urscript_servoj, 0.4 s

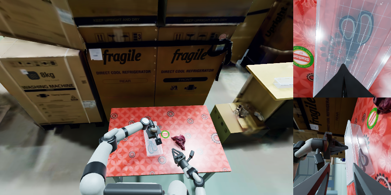R joints 50 40 31 -133 113 37 -13, 350 -225 116, 85 53 -7, 1 -15 -99, 39. L joints -59 -1 -72 -56 -32 -18 -69, 473 -88 81, -1 -2 -100, -36 93 -1, 0. Camera -103 -41 1169, 68 1 -74, 1 -100 0
servoj([0.8780, 0.6907, 0.5449, -2.3131, 1.9736, 0.6391, -0.2182]) # right
rq_move(144) # right
servoj([-1.0225, -0.0137, -1.2497, -0.9811, -0.5627, -0.3123, -1.2104]) # left
rq_move(255) # left

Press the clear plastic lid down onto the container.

rq_move(140) # right
servoj([-1.0480, 0.0177, -1.2585, -1.0107, -0.5200, -0.2836, -1.2762]) # left
